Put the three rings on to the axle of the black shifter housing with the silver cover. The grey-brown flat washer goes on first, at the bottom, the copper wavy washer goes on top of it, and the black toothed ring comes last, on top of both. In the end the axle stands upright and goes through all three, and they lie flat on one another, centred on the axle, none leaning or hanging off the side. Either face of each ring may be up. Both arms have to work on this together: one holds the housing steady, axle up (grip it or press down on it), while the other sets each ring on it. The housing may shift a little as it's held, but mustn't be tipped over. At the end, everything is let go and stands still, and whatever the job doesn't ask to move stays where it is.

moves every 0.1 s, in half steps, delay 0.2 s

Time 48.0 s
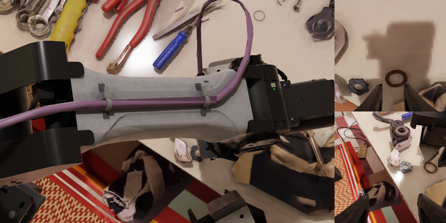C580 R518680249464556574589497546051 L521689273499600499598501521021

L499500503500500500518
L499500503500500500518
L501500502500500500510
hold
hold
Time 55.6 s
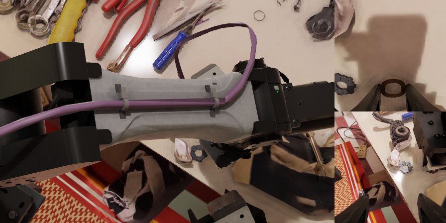C580 R518680249464556574589497546051 L523693273498600499584502555025

L503390501
L475394512500504496500
L450402521500508496500
L438416525500510496500
R491500517 L426438532501512497500
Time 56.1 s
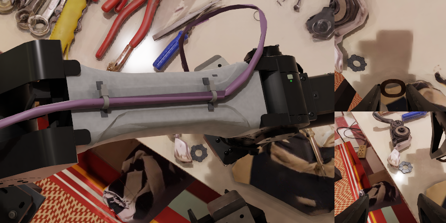C580 R518680249464556574589497546051 L522682274497600499584503554025

R483498535500498500500 L423456534501514497500
R480500543 L425466530501516497500
R481504556497504502500 L443474529501516493500
R482508570497508502500 L458484528501514490500
R485506568498508501500 L473488522501512490500
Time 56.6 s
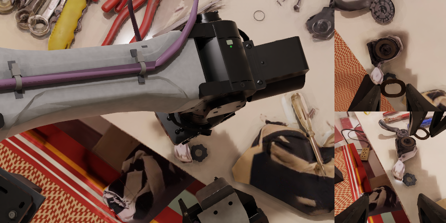C580 R514679254459555573586496551051 L507675279494600498587506550025

R492510568502512499500 L494498517503510489500
R500510569507514496500 L511502512504508486500
R503502555510512494500 L517496509504506486500
R507506542512512493500 L517496509504504486500
R510510531513510495500 L518498511504502486500
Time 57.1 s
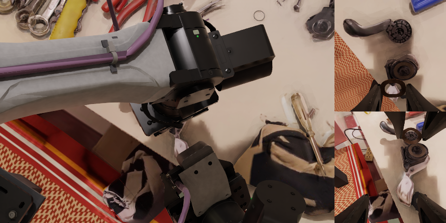C580 R508684263456559567585503553051 L500679281493600498589507545025

R506526519507506496500 L514496508503502489500
R503532510505506497500 L517488509503500489500
R503520510509504495500 L517482509503500489500
R503512510509504495500 L516482507502500492500
R503510510509502495500 L514482508502500492500
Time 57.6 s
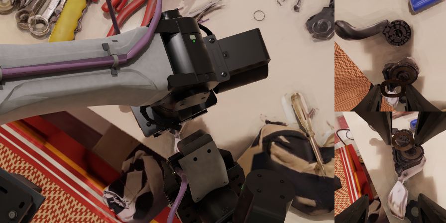C580 R508689267459559570587502550051 L500681281495600498590505544025

R503512505507502496500 L511482508502500492500
R500516500505502497495 L512482509502500492500
R499516498505502497495 L511482508502500492500
R500512500505502497495 L511482508502500492500
R500504500505502497500 L511482508502500492500
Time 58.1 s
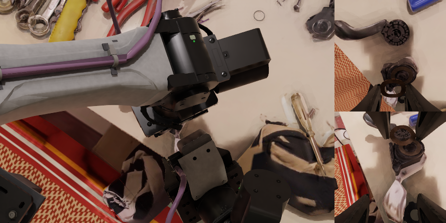C580 R508692268459558571587501549048 L500681281495600498590505544025

L511482508502500492500
R500502496 L511482508502500492500
R499504494 L511482508502500492500
R499504494 L510482506501500493500
R499506494 L509484504502500495500
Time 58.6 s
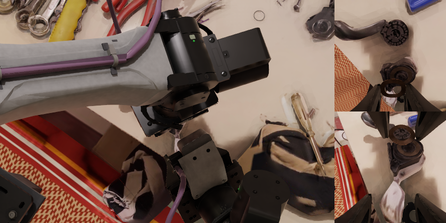C580 R509692269460556572587499549045 L501681282496600498590504544025

R498506492 L508490502
R498506492 L508492502
R498506492 L508492502
R498506492 L508492502
R498506492 L508492502
R498506492 L508492502
R498506492 L507494501
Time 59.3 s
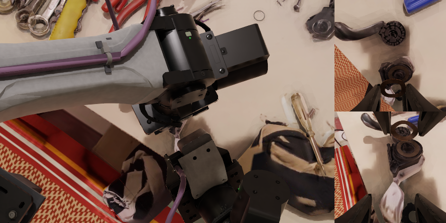C580 R509692269460556573587499549045 L501680282498600499590503544025

R499506494 L502496499
hold
hold
hold
hold
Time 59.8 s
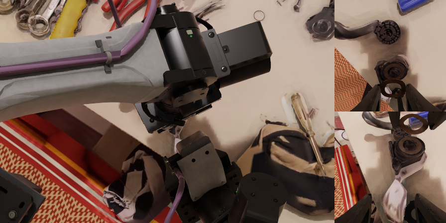C580 R508693268460556573587499549045 L502679283499600499590501544025

hold
hold
hold
hold
R500498500
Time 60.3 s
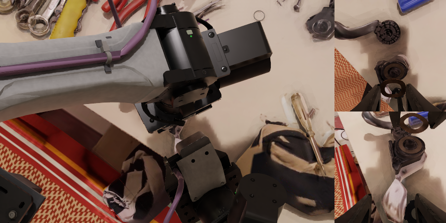C580 R508693268461556573587498549045 L502679283499600499590501544025

R500496500
R500496500500500500495
R500496500500500500495
R500496500500500500492
R500496500500500500492
R500496500500500500492
R500498500500500500492
R500498500500500500492
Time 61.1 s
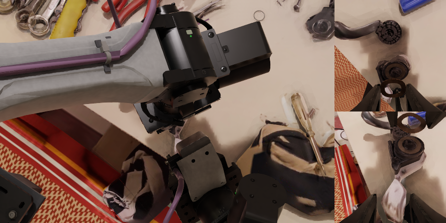C580 R509693268461556573588498548033 L502679283498600499590502544025

R497498499500500500492
R497498499500500500492
R500498500500500500495
R500498500500500500495
R500498500500500500506
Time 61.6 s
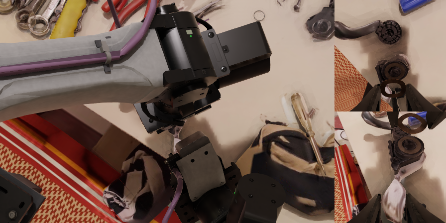C580 R508693268461556573588498548025 L502679283499600499590502544025

hold
hold
hold
hold
hold
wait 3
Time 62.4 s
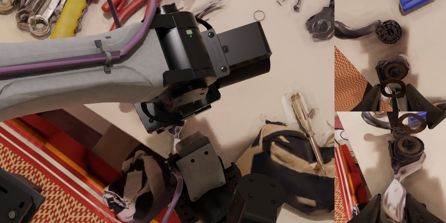C580 R508693268461557573588498548025 L502679283499600499590502544025

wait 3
L503508501
L503516501
L504522500
L504526500
L502526499
L497530499
L495534498
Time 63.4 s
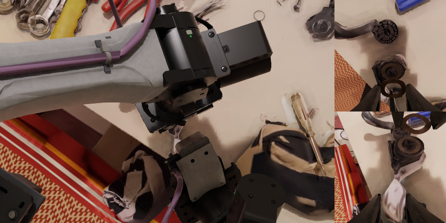C580 R508693268461557573588498548025 L503679283500600500590500544025

L495536498
L495536498
L497534499
L497536499
L495536498
